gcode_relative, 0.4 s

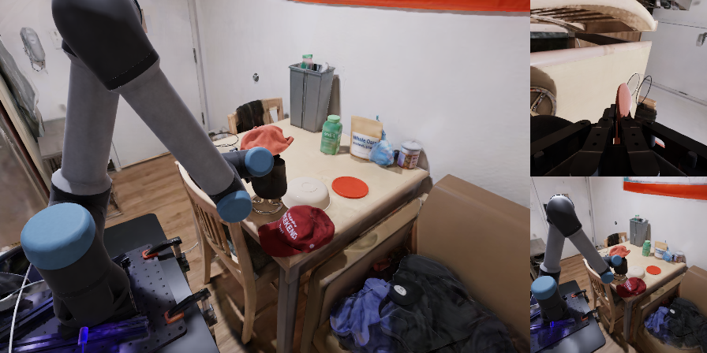R 500 227 213, 18 82 -55, -17 58 80, 2. Camera 115 -540 754, 45 69 -56, 84 -54 0

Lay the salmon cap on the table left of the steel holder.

G91 G1 X-1.0 Y37.5 Z53.9 A-11.1 B-0.5 C1.1 S0.0
